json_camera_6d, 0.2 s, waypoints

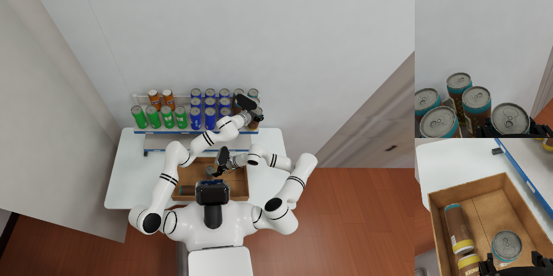R 49 176 1220, -48 31 82, 31 -82 48, 62. L 244 -123 1082, 53 -25 81, 76 55 -33, 56. Camera 1319, 0 -51 -86
{"right": {"position": [0.049, 0.176, 1.220], "rotation": [-0.822, -0.489, -0.292, 0.314, -0.816, 0.485], "gripper": 0.062}, "left": {"position": [0.244, -0.123, 1.082], "rotation": [0.368, -0.796, -0.480, 0.765, 0.553, -0.331], "gripper": 0.056}}

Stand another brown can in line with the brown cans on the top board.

{"right": {"position": [0.039, 0.183, 1.238], "rotation": [-0.822, -0.489, -0.292, 0.313, -0.816, 0.485], "gripper": 0.062}, "left": {"position": [0.243, -0.126, 1.092], "rotation": [0.367, -0.796, -0.481, 0.764, 0.553, -0.332], "gripper": 0.016}}
